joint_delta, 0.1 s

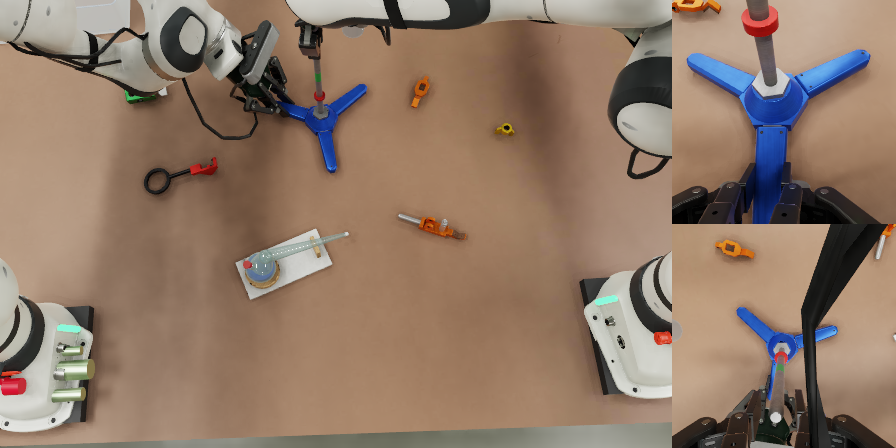R joints 54 27 -4 -86 3 114 150, 438 10 256, 0 0 -100, -99 17 0, 32. L joints 4 53 -42 -109 -14 155 103, 468 83 17, -23 -55 -81, -93 38 0, 26. Camera -185 -6 1067, 34 0 -94, -5 -100 -2

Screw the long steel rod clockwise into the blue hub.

R501499499500497500501499 L500500500500500500500521
